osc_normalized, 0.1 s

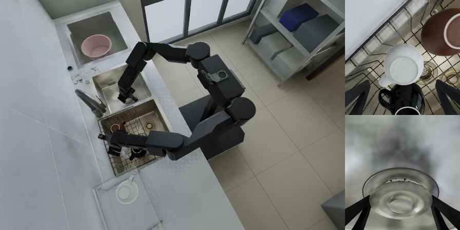R 602 -391 13, 9 -15 -98, 87 50 1, 87. L 751 13 211, 17 -13 -98, -65 -76 -1, 99. Base. Camera 563 361 1221, -17 -35 -92, -90 44 0

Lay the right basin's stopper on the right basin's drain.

[0.001, -0.002, -0.002, -0.005, -0.001, 0.001, -1.00, 0.000, 0.000, 0.000, 0.000, 0.000, 0.000, -1.00, 0.000, 0.000, 0.000]
